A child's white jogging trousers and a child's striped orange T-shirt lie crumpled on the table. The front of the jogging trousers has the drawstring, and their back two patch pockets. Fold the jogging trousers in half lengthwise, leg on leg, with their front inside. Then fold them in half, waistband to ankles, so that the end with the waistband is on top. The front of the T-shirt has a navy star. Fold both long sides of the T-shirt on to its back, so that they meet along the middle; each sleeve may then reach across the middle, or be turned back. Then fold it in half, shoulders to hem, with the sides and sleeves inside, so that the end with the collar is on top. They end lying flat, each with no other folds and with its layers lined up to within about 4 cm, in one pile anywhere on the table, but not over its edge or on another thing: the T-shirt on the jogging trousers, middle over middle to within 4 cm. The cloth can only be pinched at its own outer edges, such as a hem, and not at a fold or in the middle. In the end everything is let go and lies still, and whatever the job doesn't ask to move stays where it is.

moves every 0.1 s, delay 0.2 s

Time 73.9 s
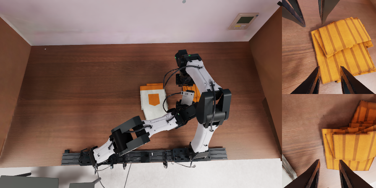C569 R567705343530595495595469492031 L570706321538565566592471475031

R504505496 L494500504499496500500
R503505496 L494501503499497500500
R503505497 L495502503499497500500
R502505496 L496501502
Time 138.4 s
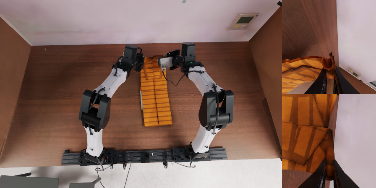C569 R533688385448558563487422561012 L504689384546560566511423563011

L502496501
R498501500 L501498500
R498501499
hold
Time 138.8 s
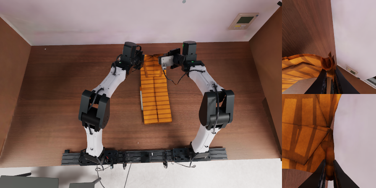C569 R534687386447557563487421560012 L504687385547559566512422561011

hold
hold
hold
hold
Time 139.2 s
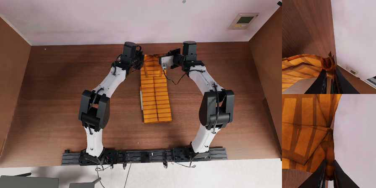C569 R533687385446557563488421561012 L505687385548559566512422561011

hold
R502501501
R502501501
R501497506502501499490 L497496506502499500490
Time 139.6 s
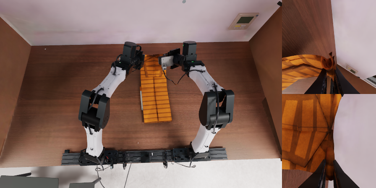C569 R533687385446557562488421561012 L505687385548558565512422561011

R501493512503501500490 L496492512504499500490
R501483497506501499490 L496483496506498501490
R502475478508502498490 L496477478508498502490
R503471460509502498490 L496473460508498503490
R503461453510502498490 L497462452510498503490
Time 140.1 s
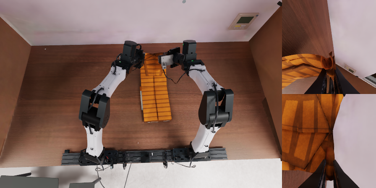C569 R533687385446555563488420559012 L504686384548557567511420559011

R502462451512502498490 L501459449512499502490
R501469450512501498490 L500466448513499502490
R501480447511501498490 L499477447512499502490
R501485446511501498490 L499485446512499503490
